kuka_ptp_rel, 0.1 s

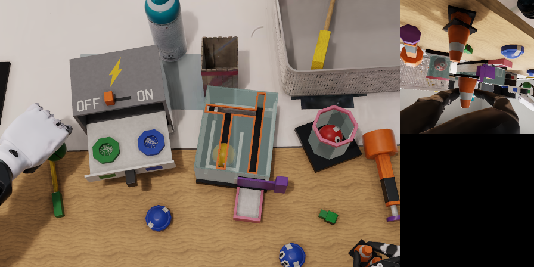R joints -33 -74 72 -12 -121 24 -42, 321 -200 94, 78 44 -44, -54 83 -13, 17, tips -16 96 167, -15 140 176, -33 104 137, -39 104 115, -53 104 115. L joints -57 61 -76 7 36 2 -7, 503 325 58, -1 7 -100, 74 -67 -5, 42, tips 42 102 149, 42 169 146, 50 117 107, 63 116 91, 86 113 82. Camera 192 -1 876, 38 6 -92, 2 -100 -6

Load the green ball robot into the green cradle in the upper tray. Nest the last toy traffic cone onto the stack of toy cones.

R: PTP_REL {A1 2.36, A2 0.12, A3 -3.23, A4 1.06, A5 -0.27, A6 -0.03, A7 -2.84}
R: GRIP(0.0)
L: GRIP(31.8)
